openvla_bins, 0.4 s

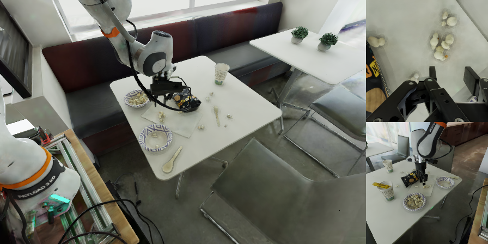R -119 -93 852, -13 66 74, -95 13 -28, 43. Camera 646, 1 -66 -75

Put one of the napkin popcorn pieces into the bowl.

128 128 129 128 127 127 124
